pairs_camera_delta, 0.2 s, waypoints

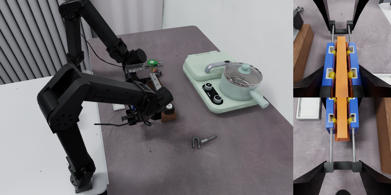R -17 83 818, -12 26 96, 97 -19 17, 54. L -48 5 894, 22 96 -15, -96 19 -18, 52. Camera 687, -1 -70 -71

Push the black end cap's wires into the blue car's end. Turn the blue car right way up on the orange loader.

R: position x=-4 y=-9 z=+8 rotation rx=-0.2 ry=-0.5 rz=-0.5 grip=-12 | L: position x=-1 y=+0 z=+0 rotation rx=+0.4 ry=+0.2 rz=+0.1 grip=-11
